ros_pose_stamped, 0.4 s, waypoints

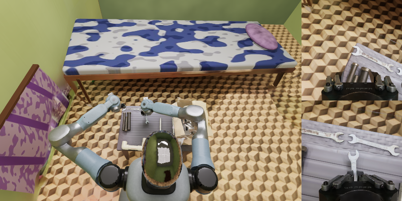R 577 80 49, 27 6 -96, 21 -98 0, 8. L 568 289 151, 38 0 -92, 41 -89 17, 59. Camera -116 40 1278, 57 0 -82, 2 -100 1
right_pose: {position: {x: 0.5771, y: 0.0796, z: 0.0488}, orientation: {x: -0.985, y: -0.103, z: -0.137, w: 0.014}}
right_gripper: {position: 0.0078}
left_pose: {position: {x: 0.5681, y: 0.2890, z: 0.1505}, orientation: {x: 0.955, y: 0.226, z: 0.188, w: 0.045}}
left_gripper: {position: 0.0593}

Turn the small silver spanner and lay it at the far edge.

right_pose: {position: {x: 0.6065, y: 0.0224, z: 0.0517}, orientation: {x: -0.942, y: -0.293, z: -0.157, w: 0.041}}
right_gripper: {position: 0.0000}
left_gripper: {position: 0.0602}
